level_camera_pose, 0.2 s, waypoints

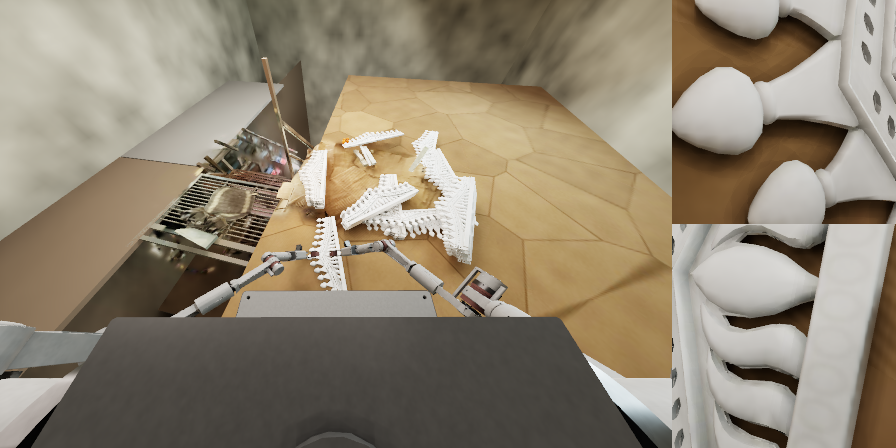R 0 930 470, -54 79 30, 84 45 32, 77. L -135 931 464, 44 79 43, 89 -45 -9, 78. Base. Camera 956, 0 81 59, 100 0 0
R500732368446579530584545532077 L466733366544579543589455491078 B500500500

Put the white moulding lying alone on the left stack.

R499732367447579530584544531076 L468733366544579543589455491078 B500501500
